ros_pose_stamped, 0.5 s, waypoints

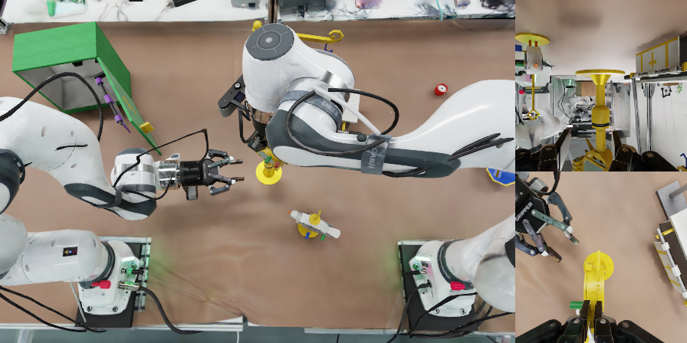R 278 13 345, 0 0 -100, 80 -61 0, 6. L 259 100 187, 10 -99 -12, 99 10 1, 46. Camera -38 26 1051, 32 2 -95, 0 -100 -2
right_pose: {position: {x: 0.2776, y: 0.0129, z: 0.3451}, orientation: {x: 0.896, y: 0.444, z: 0.000, w: 0.001}}
right_gripper: {position: 0.0064}
left_pose: {position: {x: 0.2591, y: 0.0996, z: 0.1865}, orientation: {x: 0.503, y: 0.552, z: -0.441, w: 0.497}}
left_gripper: {position: 0.0461}

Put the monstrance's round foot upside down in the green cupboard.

right_pose: {position: {x: 0.2777, y: 0.0129, z: 0.3451}, orientation: {x: 0.896, y: 0.444, z: -0.001, w: 0.001}}
right_gripper: {position: 0.0000}
left_pose: {position: {x: 0.2727, y: 0.0611, z: 0.1795}, orientation: {x: 0.493, y: 0.555, z: -0.446, w: 0.500}}
left_gripper: {position: 0.0459}
